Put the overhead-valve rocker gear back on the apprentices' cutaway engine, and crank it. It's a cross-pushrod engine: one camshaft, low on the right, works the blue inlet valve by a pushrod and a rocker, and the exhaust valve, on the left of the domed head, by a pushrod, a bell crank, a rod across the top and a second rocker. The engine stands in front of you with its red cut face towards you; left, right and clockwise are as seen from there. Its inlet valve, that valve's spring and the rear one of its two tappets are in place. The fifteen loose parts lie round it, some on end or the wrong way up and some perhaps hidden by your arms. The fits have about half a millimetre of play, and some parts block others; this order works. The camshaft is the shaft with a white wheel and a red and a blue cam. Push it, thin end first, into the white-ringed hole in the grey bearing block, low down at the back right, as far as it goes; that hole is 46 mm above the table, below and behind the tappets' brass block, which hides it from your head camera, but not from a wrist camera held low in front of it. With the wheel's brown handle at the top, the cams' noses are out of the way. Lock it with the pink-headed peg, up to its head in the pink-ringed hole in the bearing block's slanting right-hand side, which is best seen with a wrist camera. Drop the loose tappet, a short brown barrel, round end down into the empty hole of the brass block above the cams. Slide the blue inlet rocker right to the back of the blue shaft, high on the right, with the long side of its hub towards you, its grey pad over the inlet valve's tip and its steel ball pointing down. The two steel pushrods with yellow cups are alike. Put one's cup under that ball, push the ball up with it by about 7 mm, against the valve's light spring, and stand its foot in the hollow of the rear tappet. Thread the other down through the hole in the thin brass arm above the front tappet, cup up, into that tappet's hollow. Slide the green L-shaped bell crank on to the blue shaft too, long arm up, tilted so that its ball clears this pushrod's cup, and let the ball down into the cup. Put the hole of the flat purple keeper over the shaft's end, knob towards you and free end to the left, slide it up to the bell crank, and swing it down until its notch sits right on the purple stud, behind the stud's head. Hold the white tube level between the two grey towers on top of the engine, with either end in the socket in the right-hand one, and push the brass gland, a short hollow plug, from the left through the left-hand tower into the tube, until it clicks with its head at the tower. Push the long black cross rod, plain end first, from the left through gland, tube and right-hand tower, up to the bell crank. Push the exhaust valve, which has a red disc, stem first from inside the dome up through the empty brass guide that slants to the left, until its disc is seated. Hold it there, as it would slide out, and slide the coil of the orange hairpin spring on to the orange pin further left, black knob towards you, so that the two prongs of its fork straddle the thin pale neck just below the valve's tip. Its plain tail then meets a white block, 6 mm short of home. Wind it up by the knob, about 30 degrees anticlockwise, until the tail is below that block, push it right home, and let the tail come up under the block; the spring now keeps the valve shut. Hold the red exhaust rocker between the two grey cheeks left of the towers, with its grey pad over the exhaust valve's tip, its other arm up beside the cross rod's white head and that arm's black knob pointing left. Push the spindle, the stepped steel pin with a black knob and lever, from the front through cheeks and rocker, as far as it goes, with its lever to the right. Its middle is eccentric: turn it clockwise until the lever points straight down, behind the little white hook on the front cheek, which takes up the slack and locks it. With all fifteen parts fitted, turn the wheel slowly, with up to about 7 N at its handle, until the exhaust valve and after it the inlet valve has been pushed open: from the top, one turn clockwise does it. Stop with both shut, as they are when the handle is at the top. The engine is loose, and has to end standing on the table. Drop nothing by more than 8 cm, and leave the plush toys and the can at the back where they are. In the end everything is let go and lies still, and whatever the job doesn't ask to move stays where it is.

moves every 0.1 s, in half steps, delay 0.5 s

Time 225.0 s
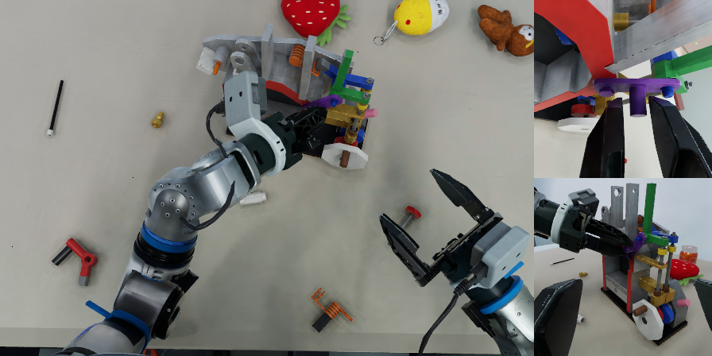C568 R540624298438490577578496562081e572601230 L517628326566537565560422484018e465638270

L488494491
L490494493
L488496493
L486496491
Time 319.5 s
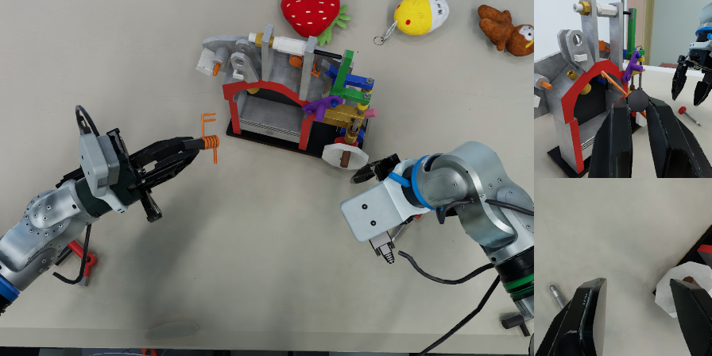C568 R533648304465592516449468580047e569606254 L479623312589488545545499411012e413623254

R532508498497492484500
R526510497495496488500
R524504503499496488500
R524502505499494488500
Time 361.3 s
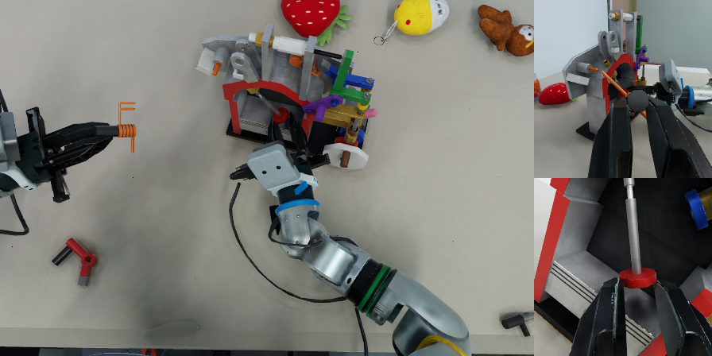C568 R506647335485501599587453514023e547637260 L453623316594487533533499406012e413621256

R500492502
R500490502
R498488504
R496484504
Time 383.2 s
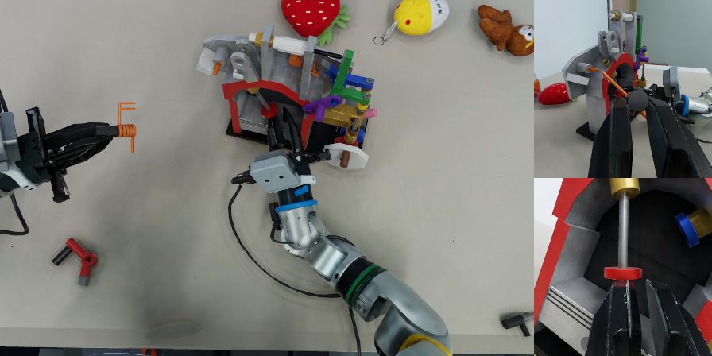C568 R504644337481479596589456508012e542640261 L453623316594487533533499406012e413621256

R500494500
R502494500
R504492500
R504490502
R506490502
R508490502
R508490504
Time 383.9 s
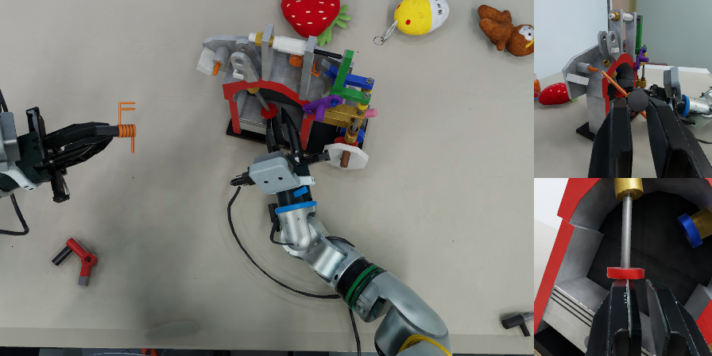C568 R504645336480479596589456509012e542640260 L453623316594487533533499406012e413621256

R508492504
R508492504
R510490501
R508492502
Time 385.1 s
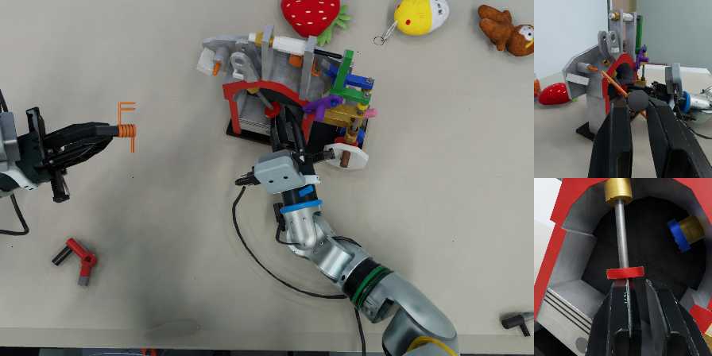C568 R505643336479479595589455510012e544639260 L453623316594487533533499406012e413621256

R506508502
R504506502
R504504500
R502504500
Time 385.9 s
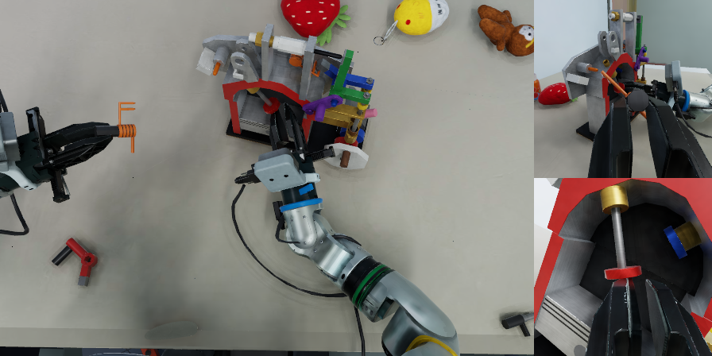C568 R505642336479477595589456509012e544639260 L453623316594487533533499406012e413621256

R502500500
R504498500
R504496500500502498500
R502494500
R498492500
R496490500
R494488502
R492484502
R492482502
R490482502504500502500
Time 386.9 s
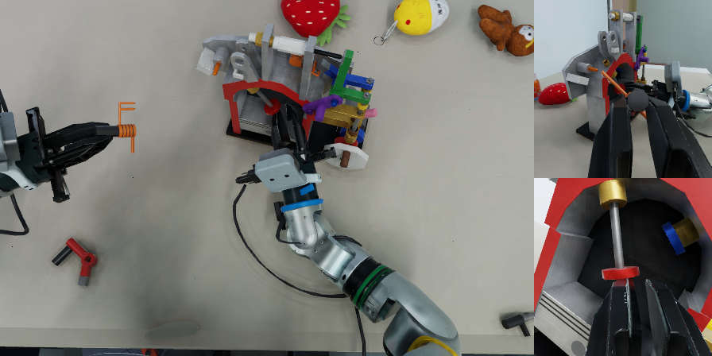C568 R506642336480479596589455509012e544639260 L453623316594487533533499406012e413621256

R494486502
R496488502
R498490502
R498492502
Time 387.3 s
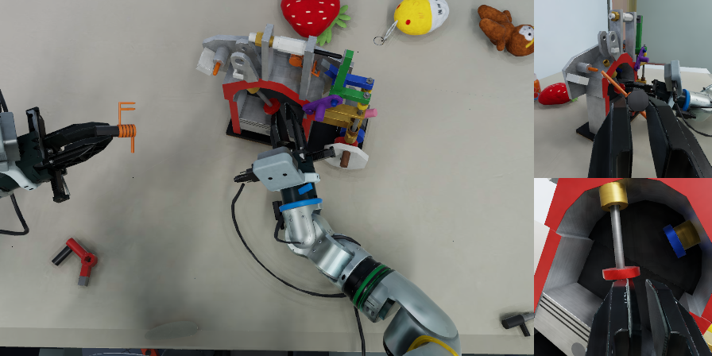C568 R505642337480479596589455508012e544639260 L453623316594487533533499406012e413621256

R498492502
R498492500
R498494500
R498494500
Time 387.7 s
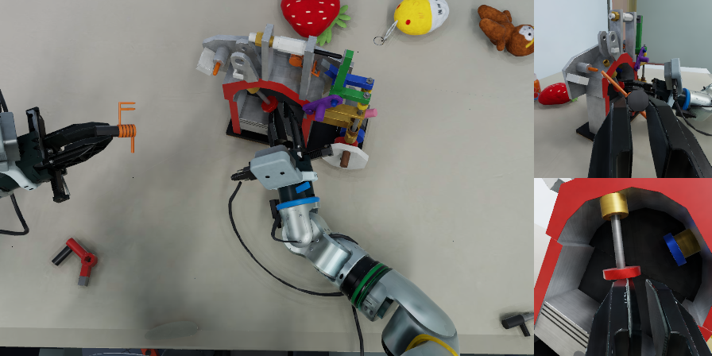C568 R504640337481478596589456508012e544639261 L453623316594487533533499406012e413621256

hold
hold
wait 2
R496496500
R492494500502502500500
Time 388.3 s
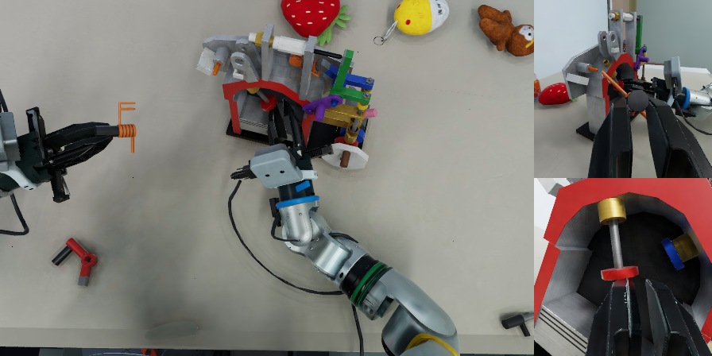C568 R504640337481477596589456508012e544639261 L453623316594487533533499406012e413621256

R490492500
R490490500502502500500
R490488500
R490488502
R490488502
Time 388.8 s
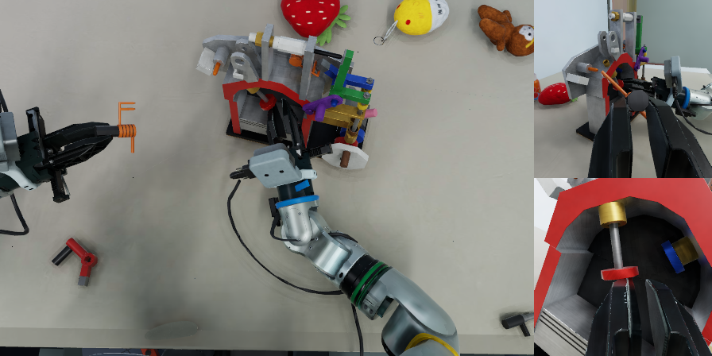C568 R504639337481477595589456507012e544639261 L453623316594487533533499406012e413621256

R490488502
R490488502
R490490502
R492492502
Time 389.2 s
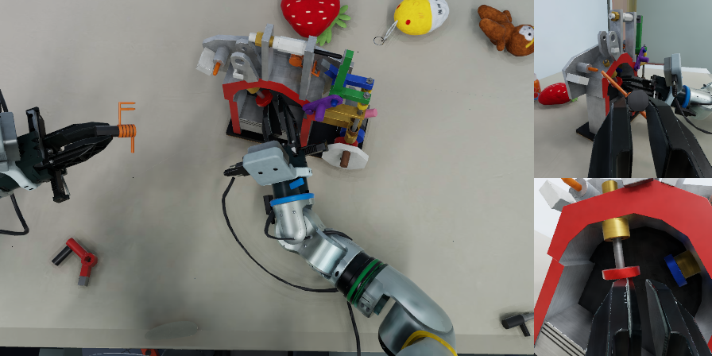C568 R502637337481476595589455506012e543638262 L453623316594487533533499406012e413621256

R494492502
R494492502
R494494502
R496496500
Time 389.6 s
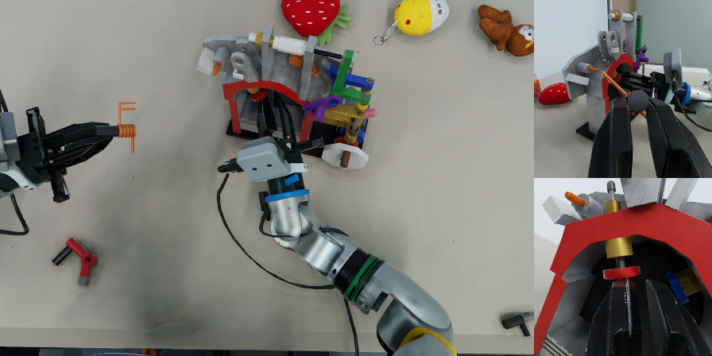C568 R500634338481475595589455506012e543638263 L453623316594487533533499406012e413621256

R498496500
R498496500
R496496500
R496496500
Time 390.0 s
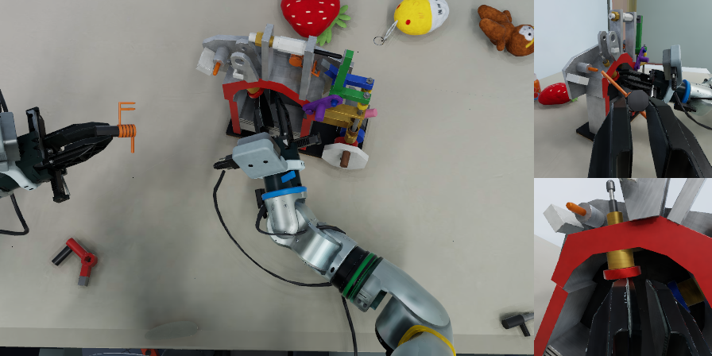C568 R500633338482476595589454506012e542638264 L453623316594487533533499406012e413621256

R498496500
R498496500
hold
hold
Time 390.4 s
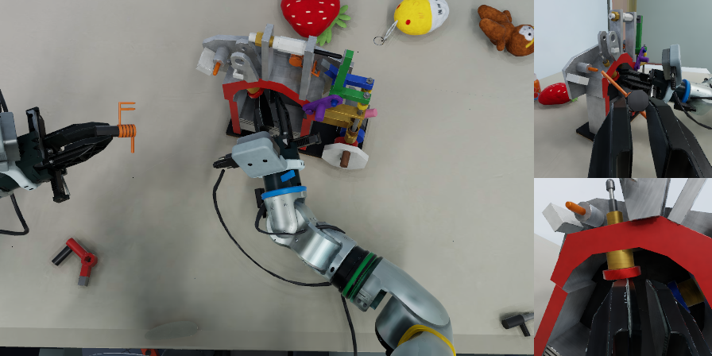C568 R500633338482477596589454506012e542637264 L453623316594487533533499406012e413621256

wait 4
L508502504512498509490
L518504507527496519490
L526506509537494524490
L528508507539494526490
L526506507539492526490
L528504507539492526490
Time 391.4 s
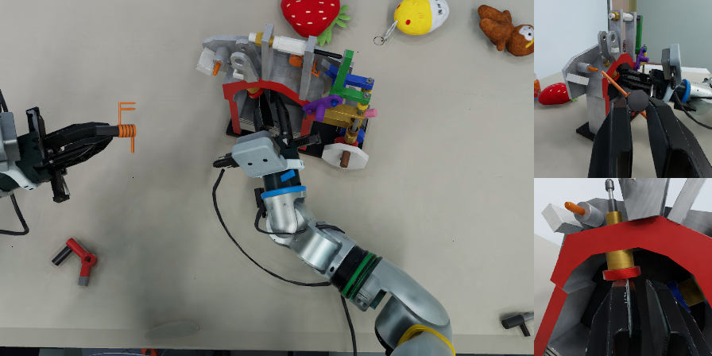C568 R500633338482477596589455506012e542637264 L454623316594488533533500406012e413621256

L528506507537494526490
L530506506539494526490
L528506507539494526490
L528506507539494526490
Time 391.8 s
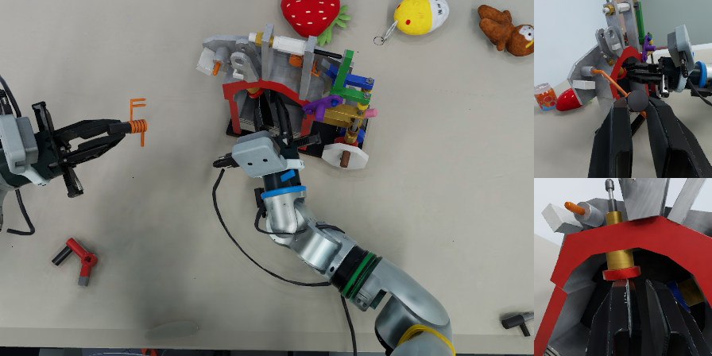C568 R500633338482477596589455506012e542637264 L457623318594494535535523409012e414622257

L528506507537494524490
L530506506537494524490
L530504506539494526490
L530504506539494526490
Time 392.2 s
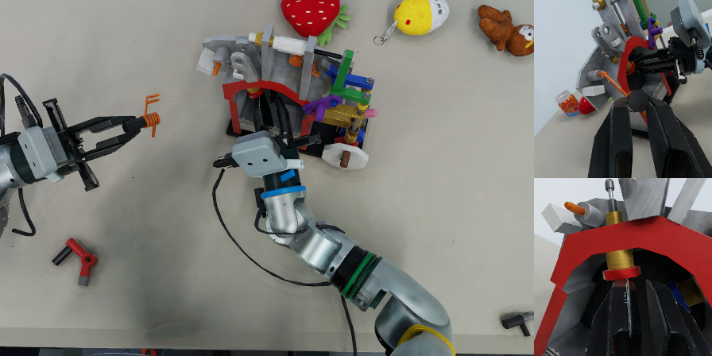C568 R500633338482477596589455506012e542637264 L461624320592500539534549420012e415622259

L528502507541492524490
L528500509541492524490
L526500509539492524490
L527502511539492526490
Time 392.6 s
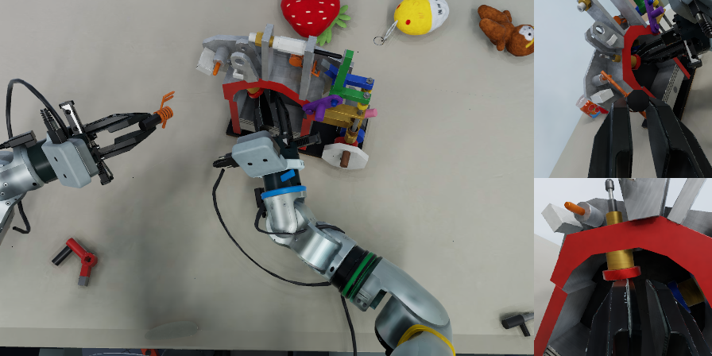C568 R500633338482477596589455506012e542637264 L466625321590505544528570435012e415622259

L527500511539492524490
L527500511539492524490e510518501
L525496511537492522490
L521496511535492520490
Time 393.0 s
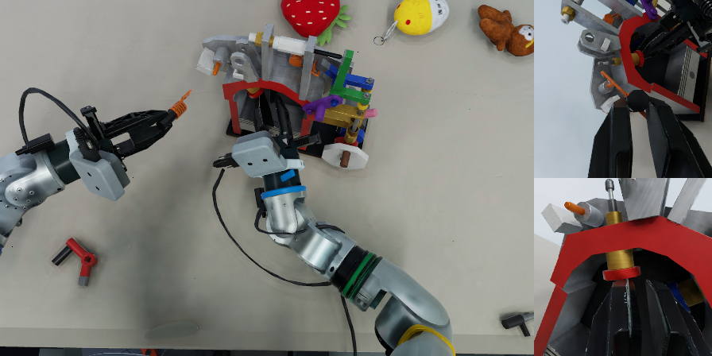C568 R500633338482477596589455506012e542637264 L471626323586508550517589457012e416622260

L517496511531494518490
L518498509529494517490
L517496513523496513490
L515496513516498507490
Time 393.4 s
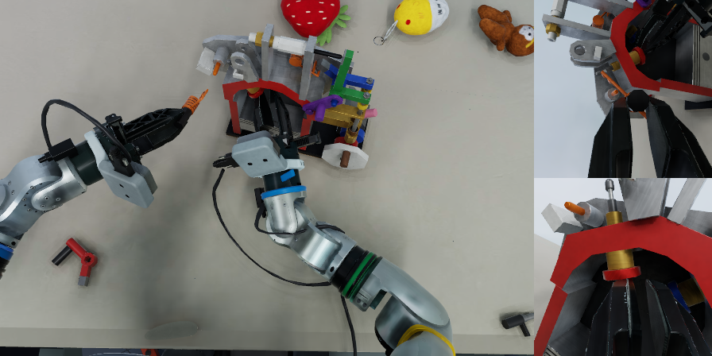C568 R500633338482477596589455506012e542637264 L475627324583509555504598478012e417623260

L513498515510498505490
L511502515508498506490
L511500515510498505490
L511500513510498505490
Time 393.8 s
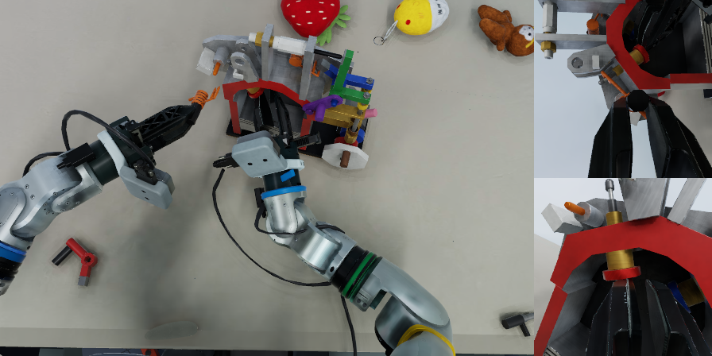C568 R500633338482477596589455506012e542637264 L478627326580508559495600493012e418625261

L508500510506500504490
L506498504
L504498502
L506498498
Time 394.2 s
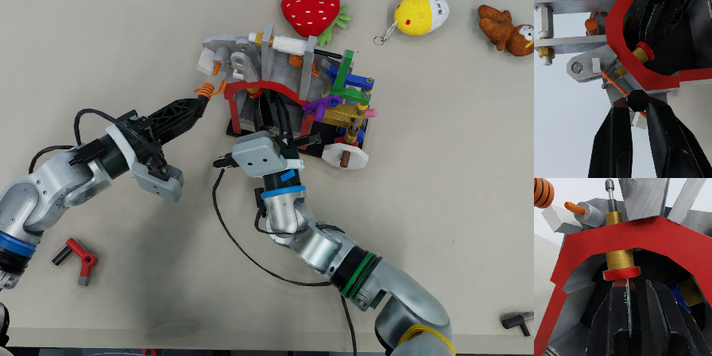C568 R500633338482477596589455506012e542637264 L480627329579507561490600501012e420626263

L506498500
L506496498
L504496498
L502496500
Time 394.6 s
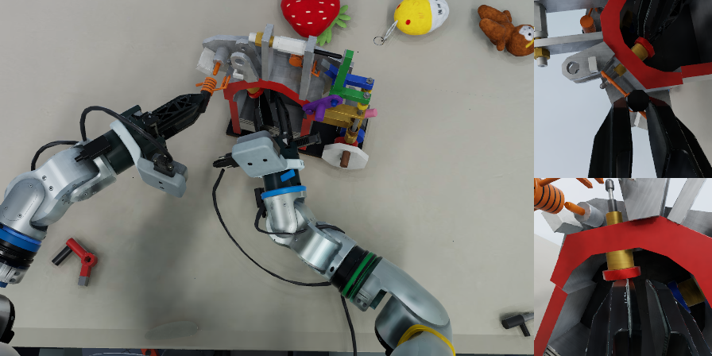C568 R500633338482477596589455506012e542637264 L480627330579508561488599503012e421626264

hold
hold
hold
hold
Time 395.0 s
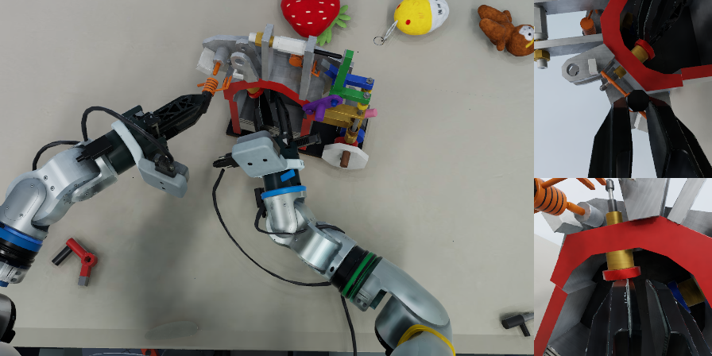C568 R500633338482477596589455506012e542637264 L481627330579507561488599503012e421626264

L500500506
L500502510500498500490
L500502508
L500502504
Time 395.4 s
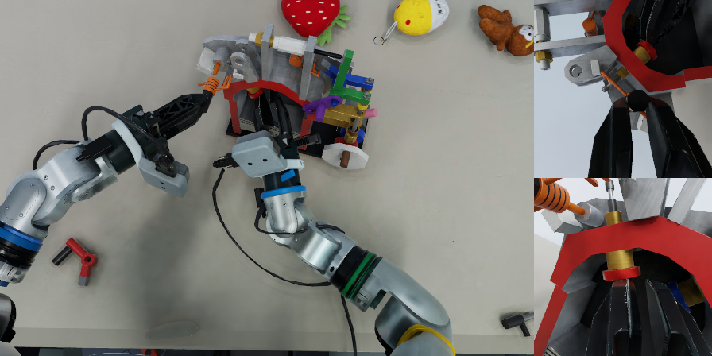C568 R500633338482477596589455506012e542637264 L481627330579507561488599503012e421626264

hold
hold
hold
hold
L500502502
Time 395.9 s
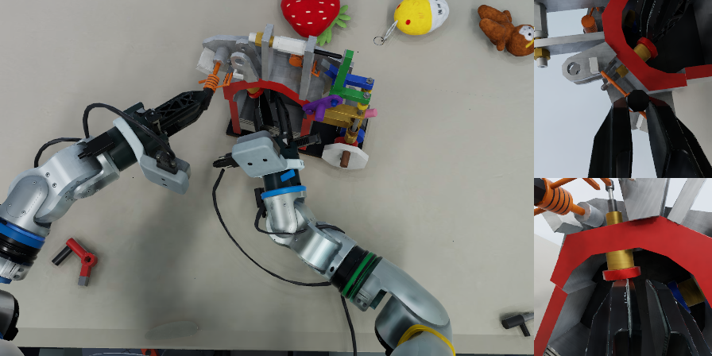C568 R500633338482477596589455506012e542637264 L481627331579507561489599503012e422626265

L500502504
L500502506
L502500506
L502500506
L502500506
L502500506
L502500508
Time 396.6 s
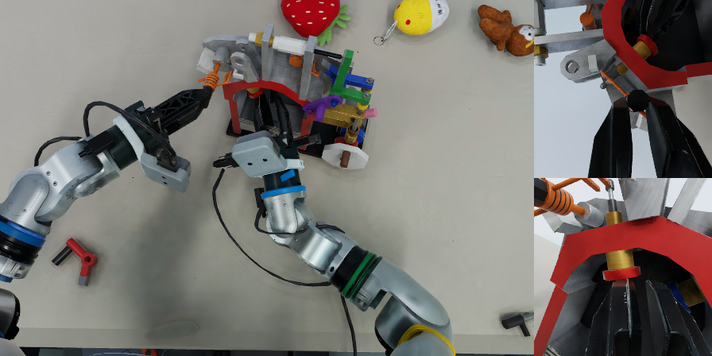C568 R500633338482477596589455506012e542637264 L481627332578507562488599503012e422626265

L502500504
hold
hold
hold
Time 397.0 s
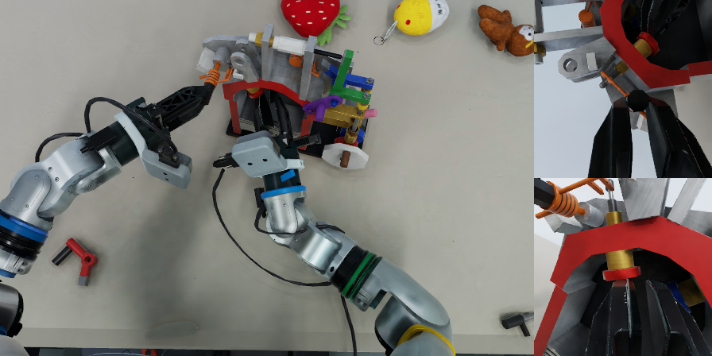C568 R500633338482477596589455506012e542637264 L481627333578507562488599503012e423626266

L500500504498500498490
L502500506498500494490
L500500506495500482490
L500500502493500470490
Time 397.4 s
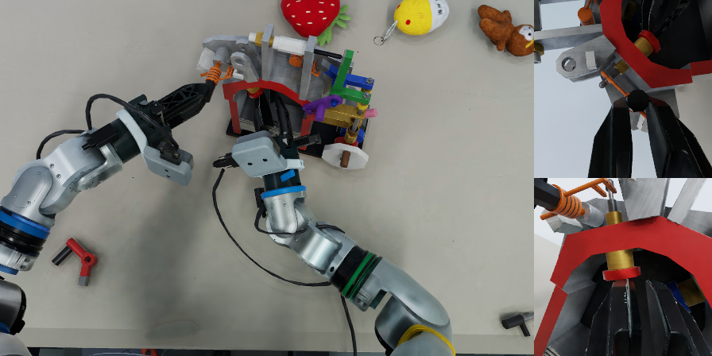C568 R500633338482477596589455506012e542637264 L482627334578507562488599503012e424626267

L498500500488500463490
L496500502488500463490
L496500502488500463490
L494500500488500463490
L494502500488498463490
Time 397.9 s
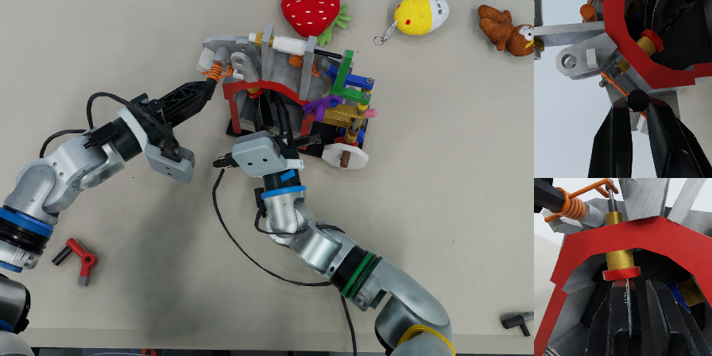C568 R500633338482477596589455506012e542637264 L482627335579502562497600501012e425627267

L494502500488498463490
L494502502488498463490
L494502502488500465490
L494502506493500474490
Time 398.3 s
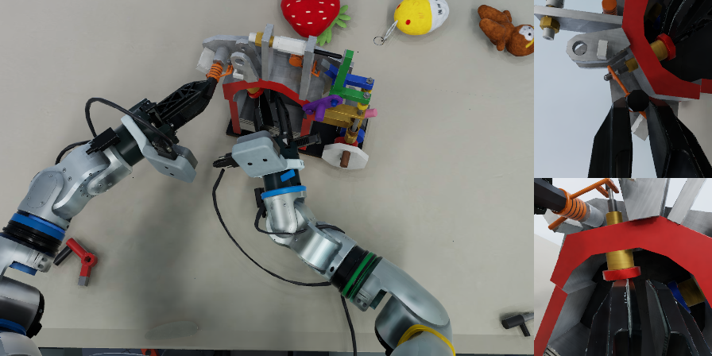C568 R500633338482477596589455506012e542637264 L482627335578488562519598495012e427631267

L496502508495500484490
L499504512498498494490
L499502514
L499502510
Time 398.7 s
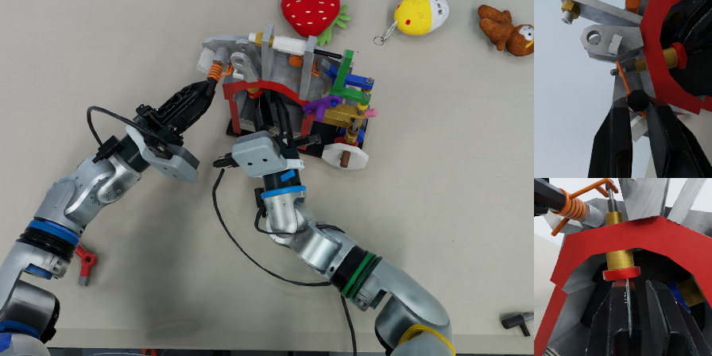C568 R500633338482477596589455506012e542637264 L482627335573475563540591489012e430634267

L498502506
L498502502
L498502502
L498502502
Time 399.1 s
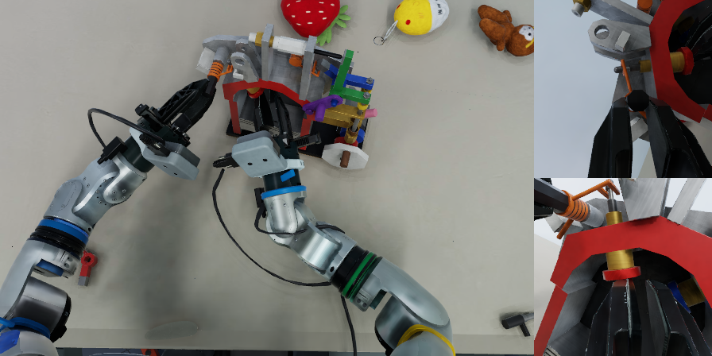C568 R500633338482477596589455506012e542637264 L482627336572471563546588487012e433634267

L498502504
L498502502
hold
hold
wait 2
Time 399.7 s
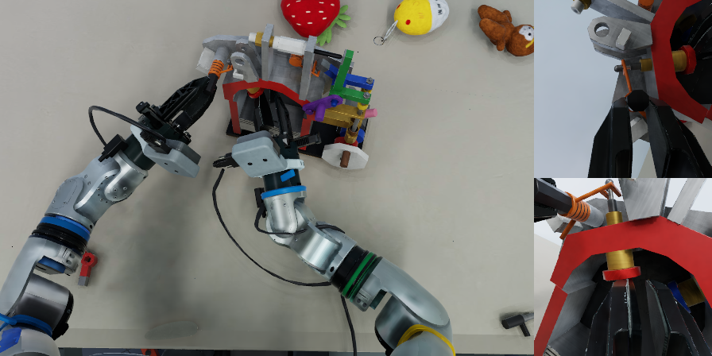C568 R500633338482477596589455506012e542637264 L482627336572471563546588487012e433634268

hold
hold
L500500502502500508490
L502500502505500516490
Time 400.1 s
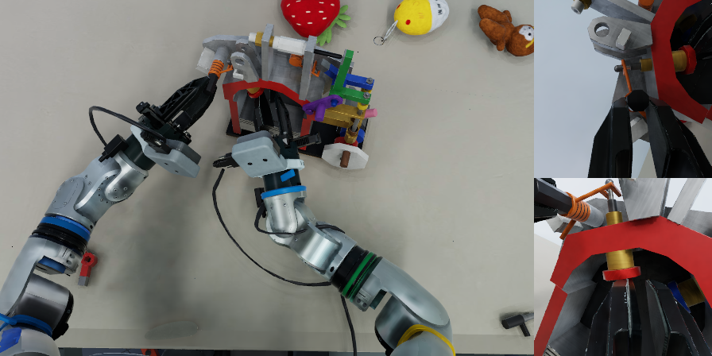C568 R500633338482477596589455506012e542637264 L482627336572471563546588487012e433634268

L502500500507500524490
L502500500507500526490
L502500500505502518490
L502500500502502510490
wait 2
L502500500502500502514
L502500502502500502508
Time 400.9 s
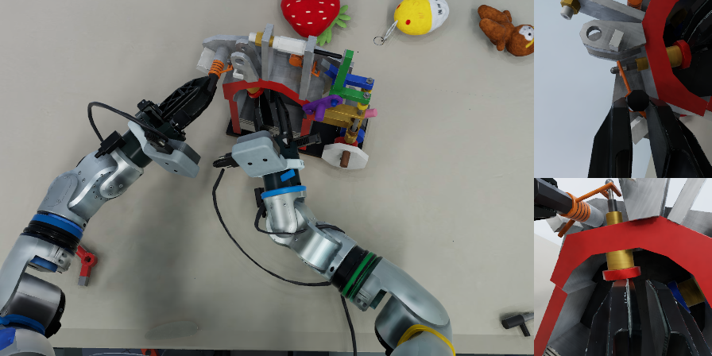C568 R500633338482477596589455506012e542637264 L482627336575478562535593490012e431633268

L502500500500500502505
L508494492
L506496492
L500496496
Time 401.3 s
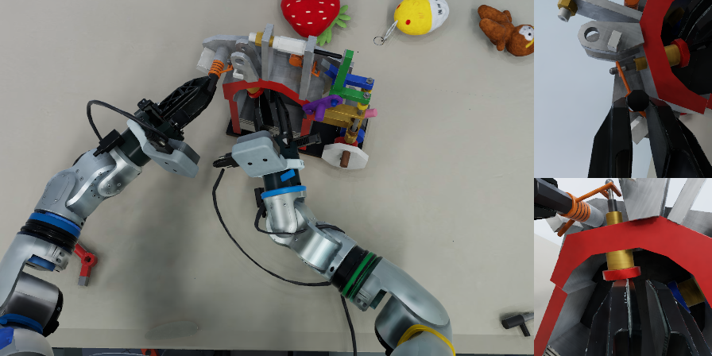C568 R500633338482477596589455506012e542637264 L482627336575479562534594491013e431632268

L490502491
L481504487
L481502485
L490496491
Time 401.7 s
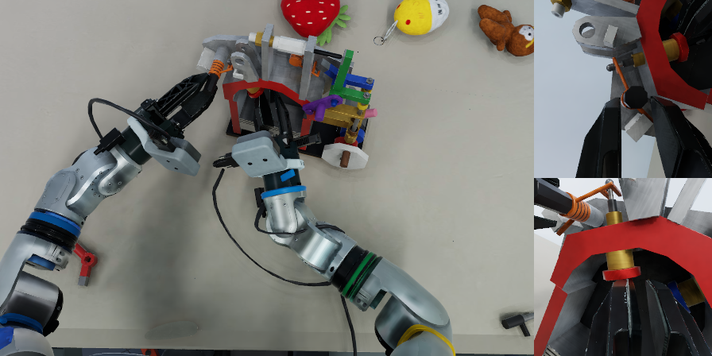C568 R500633338482477596589455506012e542637264 L483627337575480563532594491021e431632268

L490498491
L488500491
L485502489
L488500491
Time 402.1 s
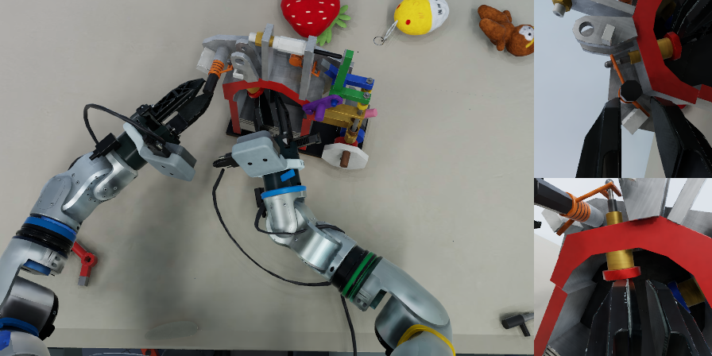C568 R500633338482477596589455506012e542637264 L481628335575481563532594490021e429632267

L487500489
L492498492
L496498496
hold
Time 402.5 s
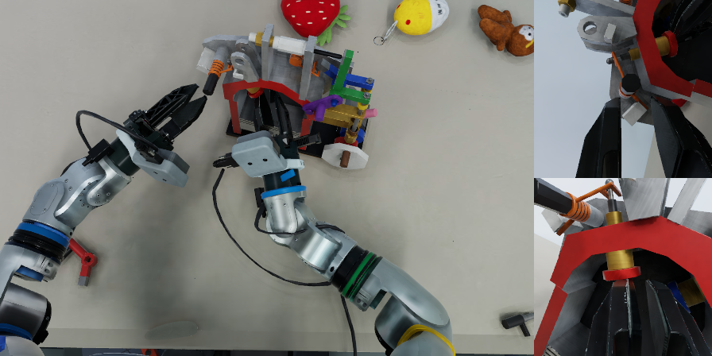C568 R500633338482477596589455506012e542637264 L478629333575480563532594491021e427633265

hold
hold
hold
hold
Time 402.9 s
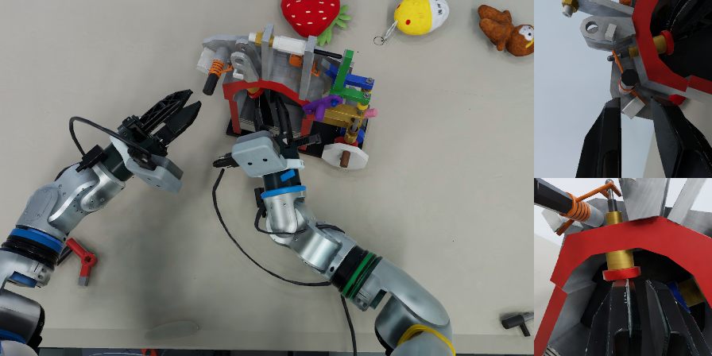C568 R500633338482477596589455506012e542637264 L477629332575480563533594491021e426633264

R506508500
R512514497
R515518485
R517522477498502496500
R513526477494504496500
R513530479492504494500
R515534481492504492500
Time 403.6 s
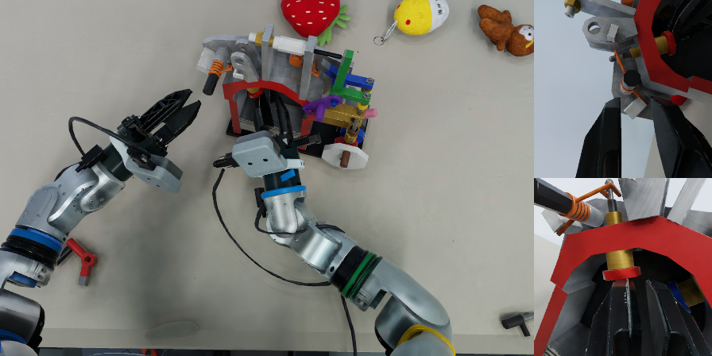C568 R500633338482476595590456506012e543638263 L477629332575480563533594491021e426633264

R521548485487508489500
R521550487487510489500
R521550487485508489500
R523550487485508489500
